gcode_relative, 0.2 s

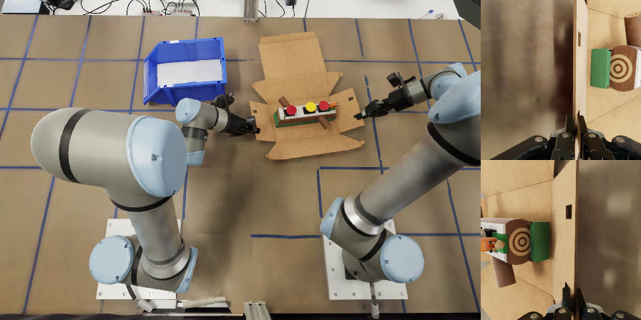R 502 -414 47, -12 71 -69, 11 -68 -72, 7. L 440 -15 50, 11 -71 -70, 11 -69 72, 7. Camera 28 52 959, 31 -1 -95, 0 -100 1

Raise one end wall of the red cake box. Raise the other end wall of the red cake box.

T1 G91 G1 X-0.9 Y7.1 Z9.8 A-1.0 B-0.1 C0.1 S0.3
T2 G91 G1 X1.3 Y-7.5 Z10.1 A1.1 B0.3 C0.0 S0.0
